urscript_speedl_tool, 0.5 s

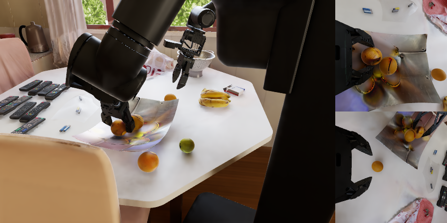R 36 457 1083, -34 94 -7, -21 0 98, 82. L -189 517 802, -4 93 38, 93 18 -32, 66. Camera 547, 0 48 88, 100 0 0

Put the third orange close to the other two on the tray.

speedl(in_tool([0.000, 0.000, 0.000, 0.00, 0.00, 0.00]), a=5) # right
rq_move(33) # right
speedl(in_tool([-0.001, 0.001, -0.001, 0.00, 0.00, 0.00]), a=5) # left
rq_move(45) # left
